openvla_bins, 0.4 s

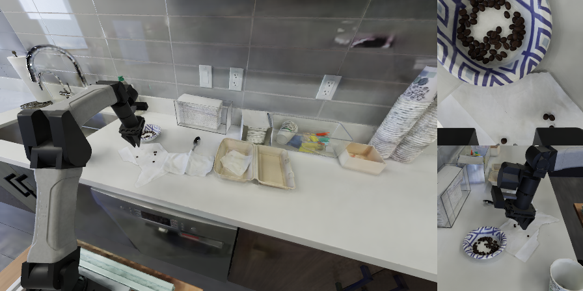R -360 -2 687, -2 60 80, 100 3 0, 16. Camera 482, 3 -80 -61

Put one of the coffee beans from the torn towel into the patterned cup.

129 128 129 128 128 128 55
